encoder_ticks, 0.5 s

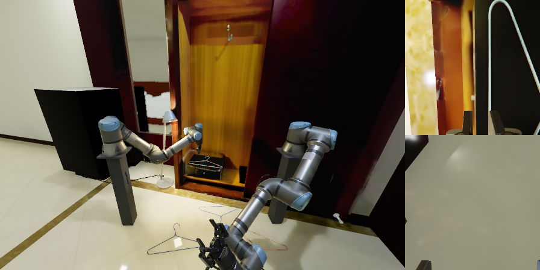R joints -140 40 -19 -95 125 -75, -529 27 609, 30 57 77, -79 60 -13, 87. L joints 28 47 -72 -66 -91 224, 465 43 427, 1 0 -100, 96 -27 1, 18. Camera -946 57 1168, 93 -3 -35, -3 -100 2
454,2499,1836,969,3473,1198,87,2367,2586,1227,1302,1014,4594,18

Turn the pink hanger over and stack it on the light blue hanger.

452,2472,1931,1059,3452,1143,87,2367,2586,1227,1302,1014,4594,17
